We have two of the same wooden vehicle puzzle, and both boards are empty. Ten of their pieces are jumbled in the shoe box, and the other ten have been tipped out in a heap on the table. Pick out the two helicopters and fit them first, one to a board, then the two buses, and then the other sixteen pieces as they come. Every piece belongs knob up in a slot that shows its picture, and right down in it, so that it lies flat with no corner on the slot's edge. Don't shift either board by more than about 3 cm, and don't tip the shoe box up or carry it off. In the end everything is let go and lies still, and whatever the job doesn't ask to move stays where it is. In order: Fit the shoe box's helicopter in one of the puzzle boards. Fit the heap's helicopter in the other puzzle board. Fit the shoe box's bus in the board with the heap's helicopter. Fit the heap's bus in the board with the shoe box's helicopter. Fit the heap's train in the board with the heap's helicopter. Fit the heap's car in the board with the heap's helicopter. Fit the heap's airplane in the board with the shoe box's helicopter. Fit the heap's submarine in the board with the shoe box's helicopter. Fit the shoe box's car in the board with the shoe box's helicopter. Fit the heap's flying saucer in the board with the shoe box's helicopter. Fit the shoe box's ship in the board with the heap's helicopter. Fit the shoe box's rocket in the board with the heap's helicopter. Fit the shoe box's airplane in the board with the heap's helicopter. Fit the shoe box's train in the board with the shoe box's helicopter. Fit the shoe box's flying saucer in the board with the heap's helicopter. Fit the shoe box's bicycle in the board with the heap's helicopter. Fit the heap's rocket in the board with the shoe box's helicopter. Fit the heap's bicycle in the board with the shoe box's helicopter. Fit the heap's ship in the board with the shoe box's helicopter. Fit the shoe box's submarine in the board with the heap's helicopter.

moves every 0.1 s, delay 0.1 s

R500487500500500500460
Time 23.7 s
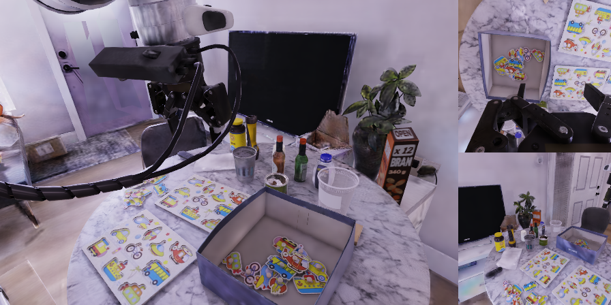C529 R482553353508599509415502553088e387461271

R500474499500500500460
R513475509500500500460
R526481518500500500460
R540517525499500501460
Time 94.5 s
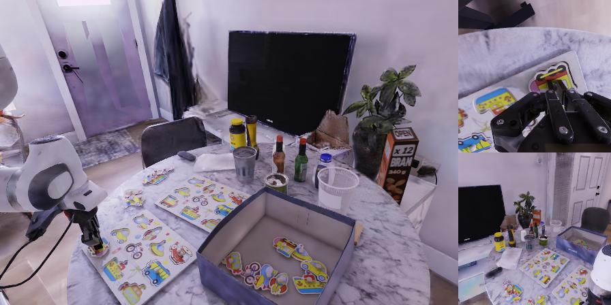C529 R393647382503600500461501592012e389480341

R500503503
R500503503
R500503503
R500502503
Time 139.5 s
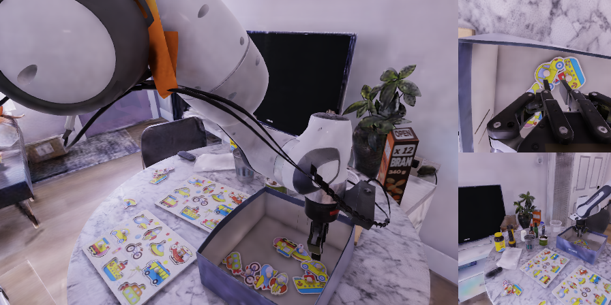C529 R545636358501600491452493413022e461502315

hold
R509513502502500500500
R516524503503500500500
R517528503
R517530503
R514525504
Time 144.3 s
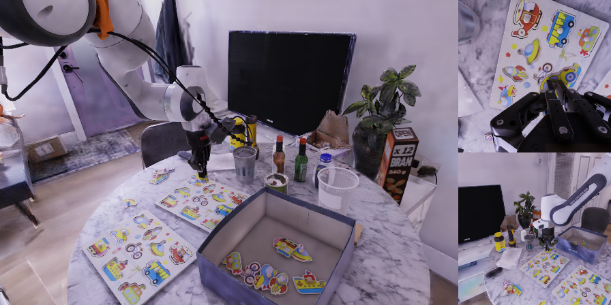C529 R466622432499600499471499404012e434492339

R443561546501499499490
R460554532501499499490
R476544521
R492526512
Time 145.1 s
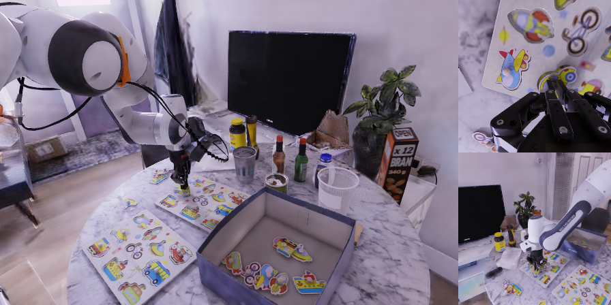C529 R447644446498600500475500403012e431509352

hold
hold
R498499499
R499499498
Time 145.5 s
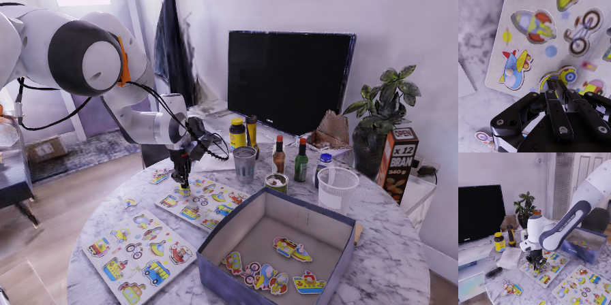C529 R447644447499600500475500403012e431509353

R499499498
R500499498
R501499498
R501498498
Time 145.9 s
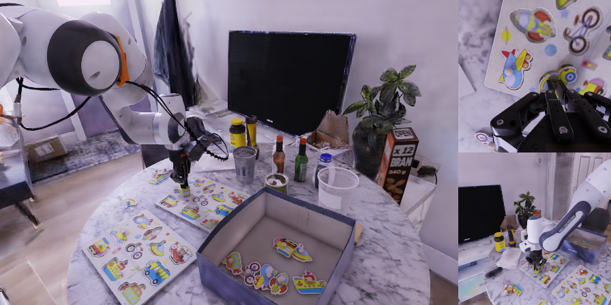C529 R447644447500600500474500403012e430509353

R500498498
R500498499
R500498499
R499501498
R498504498
R498507498
R498509498
R498510499
R498511499
R498511500
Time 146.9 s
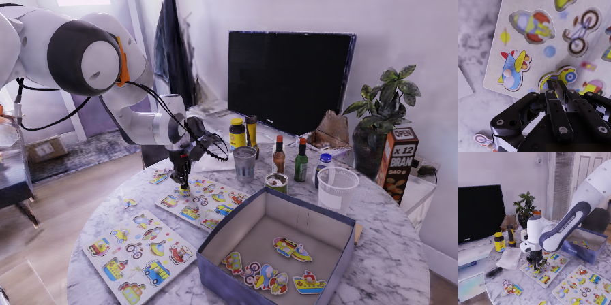C529 R447644447500600500474500403012e430509353

R498510500
R498510501
R499509502
R499509502
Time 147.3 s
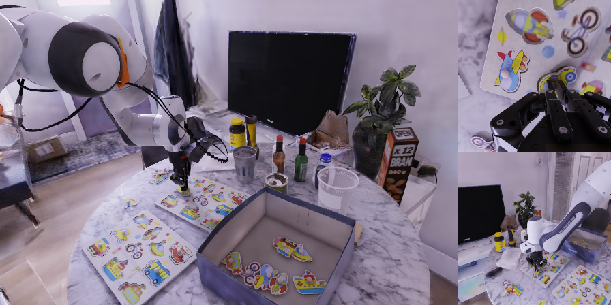C529 R447646446500600499474499403012e430510353

R499509503
R499509503
R499510503
R499509504
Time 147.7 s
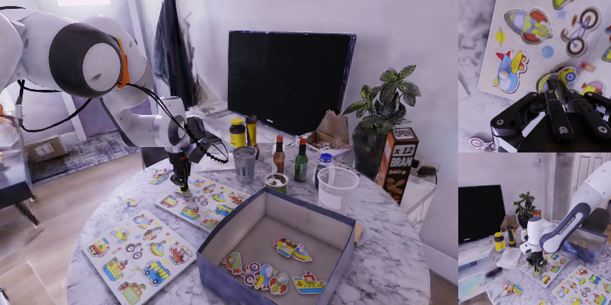C529 R447646446500600499474499403012e430510353

R499508504
R500508505
R500507505
R500507505
R500507505
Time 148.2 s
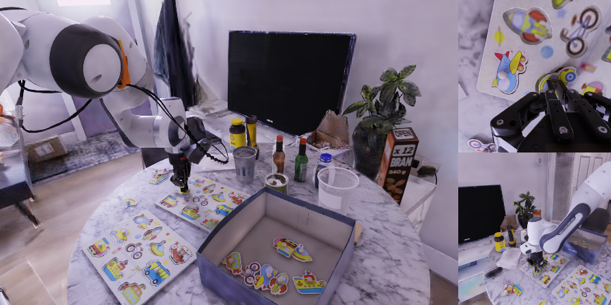C529 R447647445500600498474498403012e430510354

R500505505
R500503504
R500503502
R500503501
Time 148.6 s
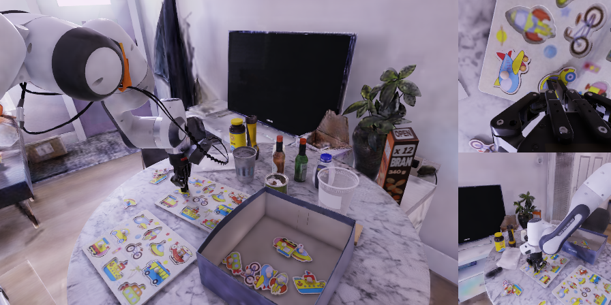C529 R447648446500600499474499403012e430511354

hold
hold
hold
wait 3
R500501499500501500518
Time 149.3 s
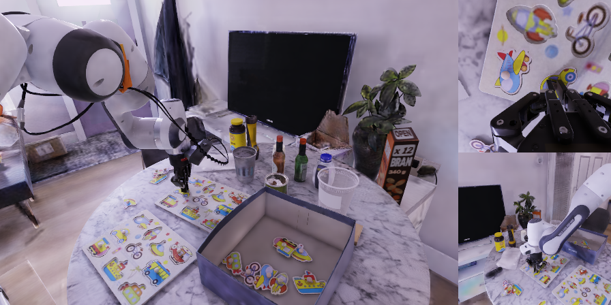C529 R447648447500600500474500403012e430512354

R500501499500501500518
R500483499500501500518
R499466499500500500509
R492450492500498500493
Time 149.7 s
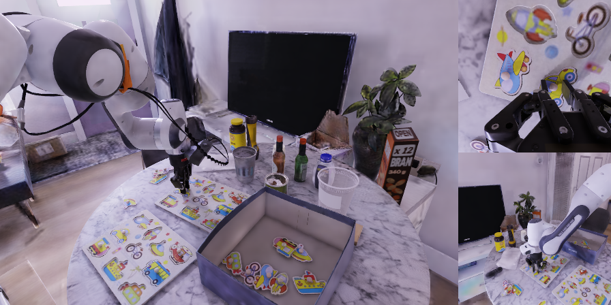C529 R447648447500600500474500404029e430512354

R484436484500496500492
R459446469498488501493
R437461456497481501500
R419481452496474502500
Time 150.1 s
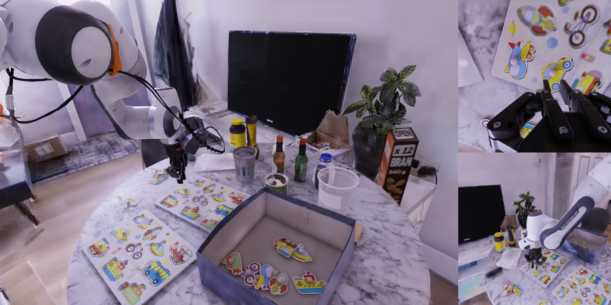C529 R442637447501600502478503402022e428504351

R412494455497469501500
R411499462499467501500
R414500469499466501500
R425496476500469500500
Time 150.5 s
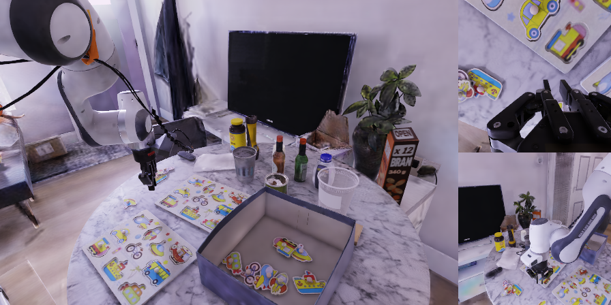C529 R416639438499600500505500400022e422497350

R436493481500472500500
R455489486500479500500
R469487489500484500500
R486486491500489500500
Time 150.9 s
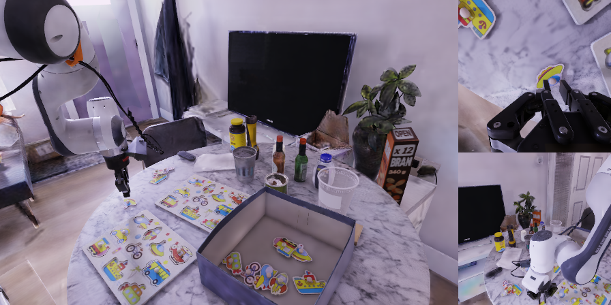C529 R396641435499600499529500404022e416496351

R496486492500492500500
R501486492500495500500
R502487492500496500500
R502487492500496500500
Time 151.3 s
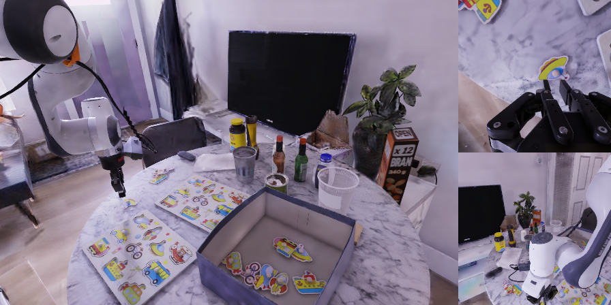C529 R393641435499600499534500406022e415496352

R502487492500496500500
R502487492500497500500
R502490493
R501494495
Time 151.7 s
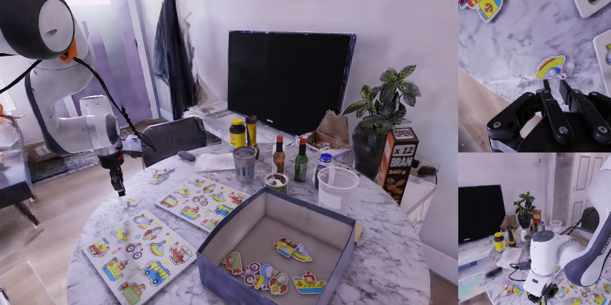C529 R393638434499600500536500407022e415494350

R500498497
R499501499
R498503501
R498503502
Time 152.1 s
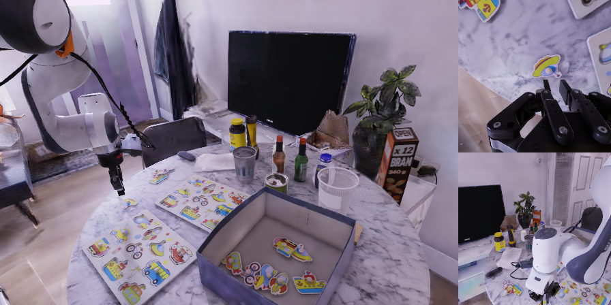C529 R394637432499600500537500407022e416492349

R498502502
R499502502
R499502502
R499502502
R499502502
R499502502
R499502502
R499502503
R500501503
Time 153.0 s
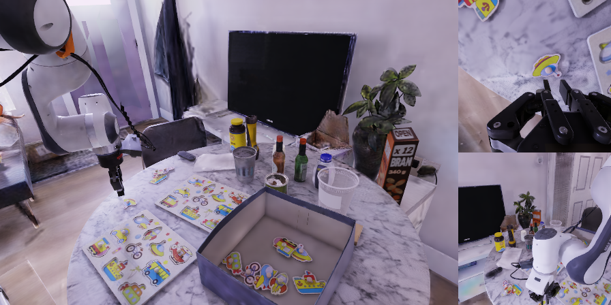C529 R393637432499600499537500407022e416493349

R500500502
hold
hold
hold
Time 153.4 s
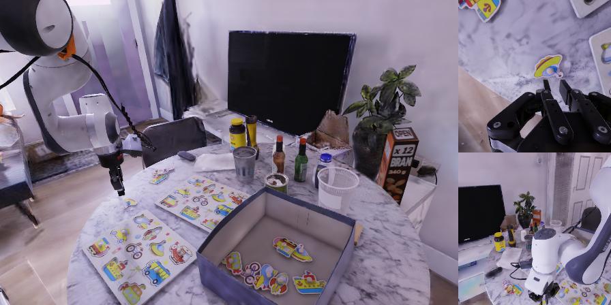C529 R393637433498600500536500407022e416493349

hold
R505512505500500498500
R511525511501500496500
R511528511501500496500
R509527509501499496500
R505520506502499497500
R504513505502500497500
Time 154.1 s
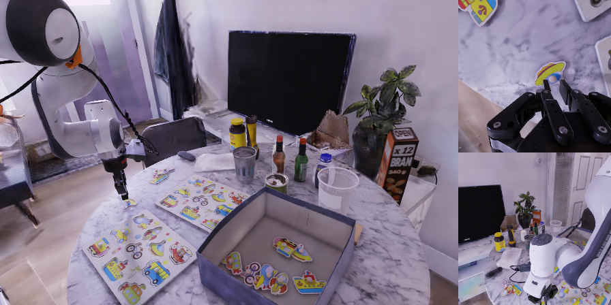C529 R395644434499600498536498407022e415498353

R505510504503500497500
R505510503503500497500
R505510502503500497500
R505511501503500498500
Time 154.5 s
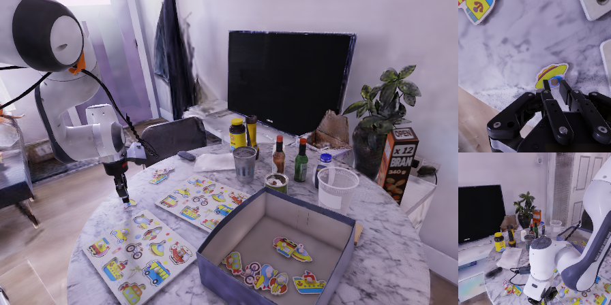C529 R395647434500600498537498407022e415500354

R504509501503501498500
R505506501503501498500
R505504502503501497500
R504502503503501497500
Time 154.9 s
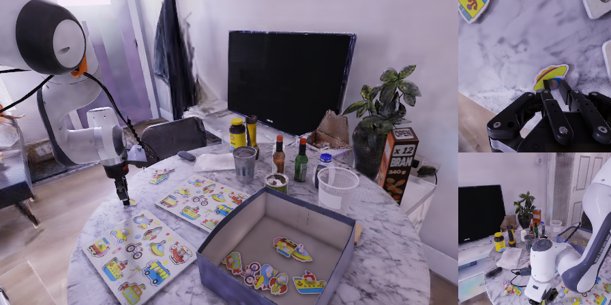C529 R395649433499600498537498407022e416501355

R504501503503501497500
R504501503503501497500
R503501502502501498500
hold
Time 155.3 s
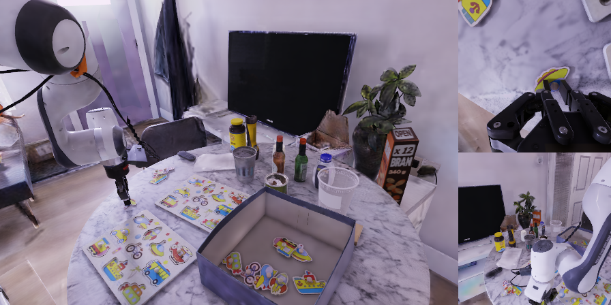C529 R396649434501600499537499407022e415501355

R501500499501500499478
R501500499501500500478
R500500498500500500481
R500499497500500500488
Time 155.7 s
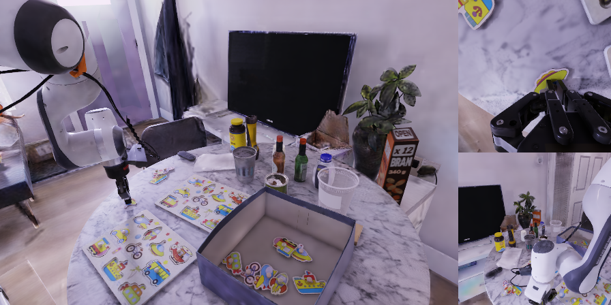C529 R396649434502600501537500407012e415501355

R500483497500500500488
R499467497500500500488
R503444498500505500490
R507425497499511501490
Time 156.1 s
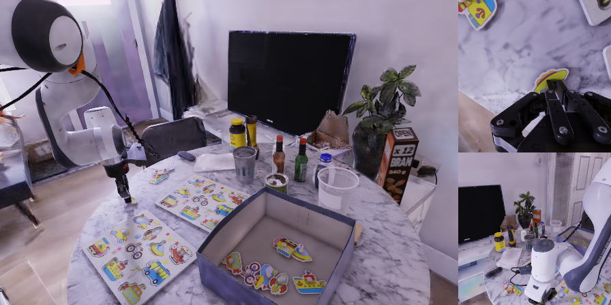C529 R396646435502600502536501407012e415499354

R525431494498527501490
R540444492497540501490
R552466490497551502490
R556484490497557503490
